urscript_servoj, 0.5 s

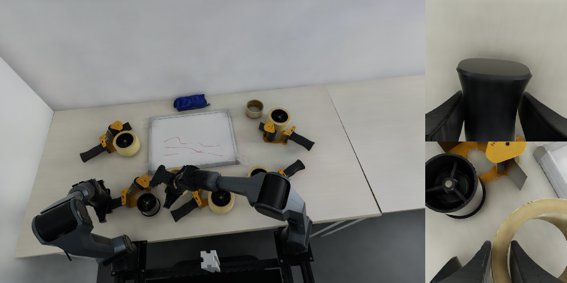R joints 64 112 -77 4 33 -4, 203 127 110, 18 41 -90, 90 -44 -2, 16. L joints 24 92 -29 5 30 -86, 186 391 29, -1 0 -100, 98 18 -1, 47. Camera -114 -22 1001, 50 -3 -87, -9 -100 -2
servoj([1.1120, 1.9473, -1.3424, 0.0631, 0.5692, -0.0714]) # right
rq_move(214) # right
servoj([0.4115, 1.6001, -0.5059, 0.0860, 0.5240, -1.5051]) # left
rq_move(134) # left

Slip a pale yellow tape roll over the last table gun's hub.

servoj([1.1112, 1.8994, -1.4176, 0.0393, 0.6612, -0.0552]) # right
rq_move(255) # right
servoj([0.4119, 1.5915, -0.5109, 0.0843, 0.5383, -1.5007]) # left
rq_move(246) # left
